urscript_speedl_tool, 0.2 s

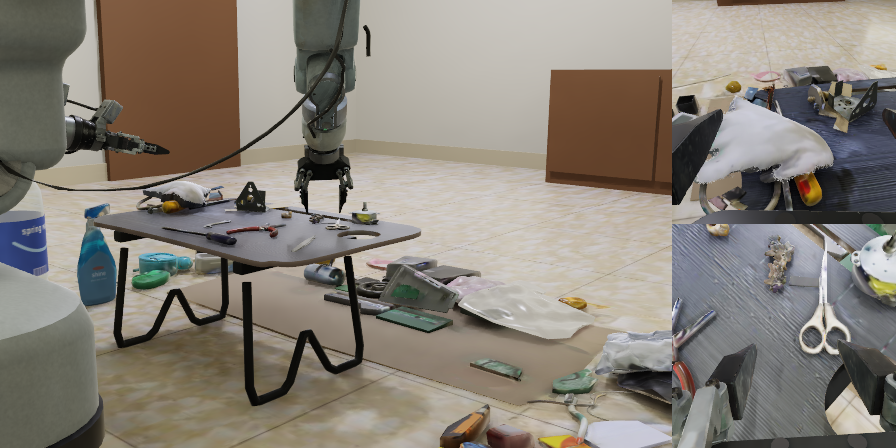R -24 254 1438, -1 85 53, 100 -2 6, 59. L -369 163 1620, 75 24 62, 64 0 -77, 101. Camera 295, 0 19 98, 100 0 0

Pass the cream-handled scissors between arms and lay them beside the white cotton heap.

speedl(in_tool([0.012, 0.038, 0.009, -0.03, 0.11, 0.13]), a=5) # right
rq_move(105) # right
speedl(in_tool([0.000, 0.000, 0.000, 0.00, 0.00, 0.00]), a=5) # left
rq_move(0) # left
